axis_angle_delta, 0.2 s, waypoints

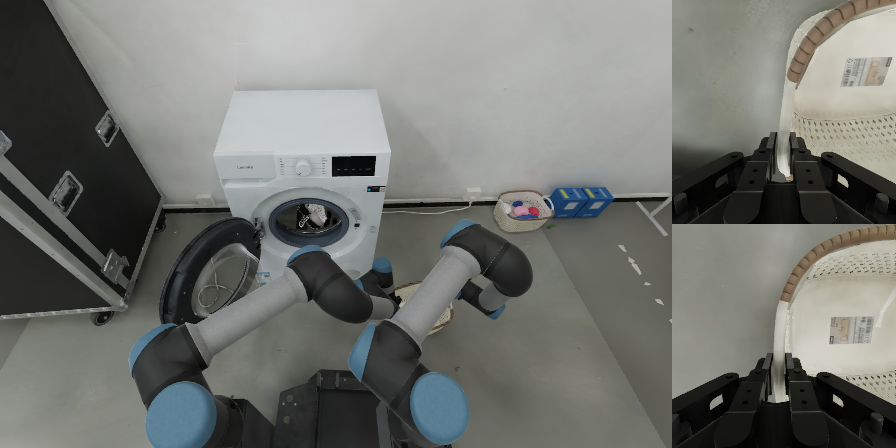R 547 -594 172, -2 6 -100, -26 96 6, 10. L 471 -307 173, -32 -18 -93, 27 -96 10, 10. Camera -108 -36 1530, 63 -3 -78, -4 -100 1

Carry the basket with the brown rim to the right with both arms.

right position: 0.0 0.0 0.0; rotation: 0.71 0.61 0.34 0.1; gripper: 4.2
left position: -0.1 0.1 -0.2; rotation: 0.10 0.09 -0.99 0.3; gripper: 4.2
